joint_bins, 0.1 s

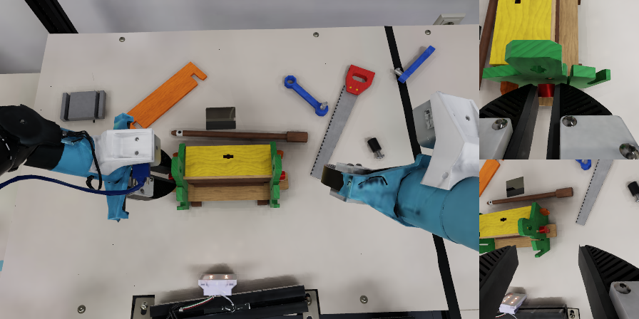R joints 15 54 -53 9 62 22, 224 -186 208, 47 27 -84, -6 -94 -33, 60. L joints -12 96 -52 -48 52 110, 278 86 63, 3 -60 -80, -100 -2 -2, 16. Camera 105 -31 619, 34 -1 -94, -3 -100 0

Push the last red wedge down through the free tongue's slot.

128 128 128 128 128 128 162 128 127 127 128 129 128 86
